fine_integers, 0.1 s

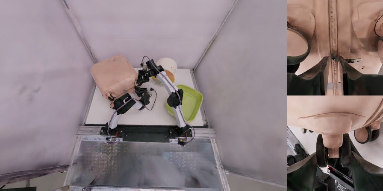R 404 70 203, 15 73 -67, 44 -65 -62, 48. L 393 98 123, 93 36 -1, -1 0 -100, 13. Camera -165 19 969, 49 1 -87, 2 -100 0
40386,6997,20257,-22915,-4590,-4009,4805,39316,9842,12349,-13682,9471,-9270,1285

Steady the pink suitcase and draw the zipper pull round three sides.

38690,8534,19247,-22683,-4234,-2819,379,41153,7440,12260,-13711,9581,-9282,0
